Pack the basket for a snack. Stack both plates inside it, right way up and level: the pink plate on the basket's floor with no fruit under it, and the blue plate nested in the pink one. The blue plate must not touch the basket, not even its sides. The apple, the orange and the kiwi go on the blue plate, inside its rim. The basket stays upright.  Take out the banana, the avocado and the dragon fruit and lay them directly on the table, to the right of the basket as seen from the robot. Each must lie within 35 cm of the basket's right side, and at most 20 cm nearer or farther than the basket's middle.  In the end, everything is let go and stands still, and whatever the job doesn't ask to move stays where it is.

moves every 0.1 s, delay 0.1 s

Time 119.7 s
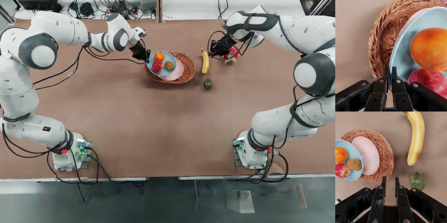C568 R570722429453588501587547488016e622605327 L474746436539592496592461491004e385625360

L508500510
L506500510
L506500510
L506500510
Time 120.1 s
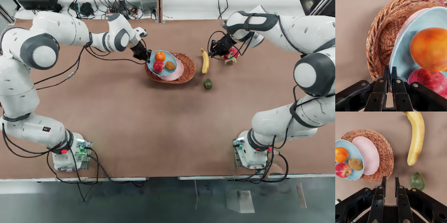C568 R570722429453588501587547488016e622605327 L475747436538592496592461490004e386626360

L506500508
L506500507
L505500506
L505500506
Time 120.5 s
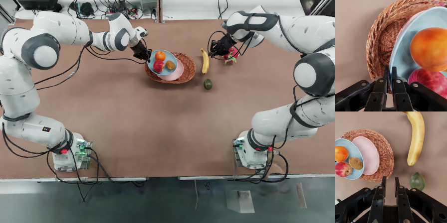C568 R570722429453588501587547488016e622605327 L475747437538592496592462490004e386627361

L505500506
L504500505
L504500505
L504500505
L504500505
L504500505
L504500505
L504500504
L502500502
